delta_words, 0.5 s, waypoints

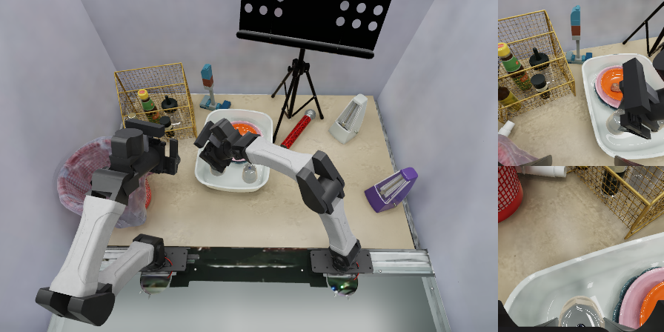R -118 866 499, -61 74 27, 40 -1 92, 49. L -249 701 420, 21 57 79, 97 0 -26, 74. Camera 954, 0 87 49, 100 0 0

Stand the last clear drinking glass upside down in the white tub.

R right 3 down 26 near 6 tipnear 2 tipright 2 close 42 L right 0 tipaway 0
